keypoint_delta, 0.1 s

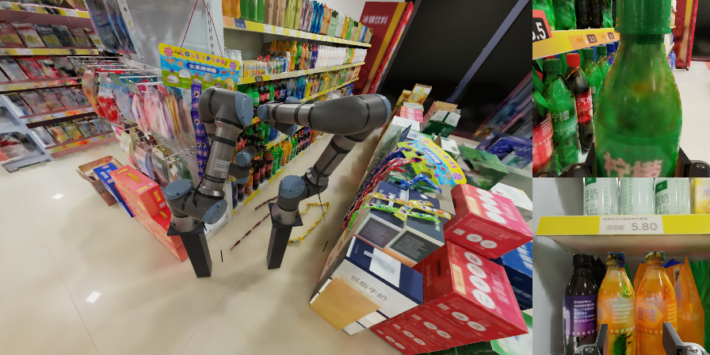R -78 339 1061, -83 -16 54, 55 0 84, 50. L 3 573 1042, 27 21 94, 96 0 -28, 62. Camera 1346, 6 63 77, 100 -9 0

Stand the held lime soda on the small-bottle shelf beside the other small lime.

R518512491499503498504502505 L500500500462500511538500489
